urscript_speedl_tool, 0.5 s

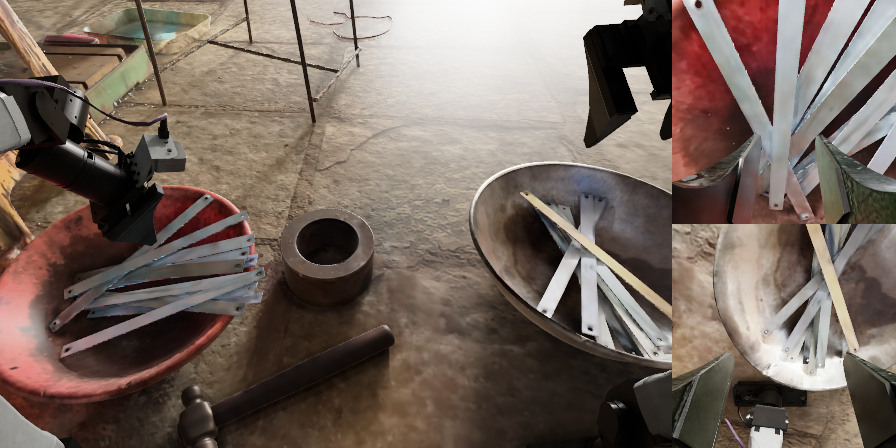R 332 256 393, -4 88 47, 100 0 10, 87. L -311 435 428, 41 86 31, 46 9 -88, 44. Camera 576, -2 72 70, 100 3 0

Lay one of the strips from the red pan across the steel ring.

speedl(in_tool([0.000, 0.000, 0.000, 0.00, 0.00, 0.00]), a=5) # right
rq_move(0) # right
speedl(in_tool([0.000, -0.001, -0.003, 0.00, 0.01, -0.01]), a=5) # left
rq_move(129) # left
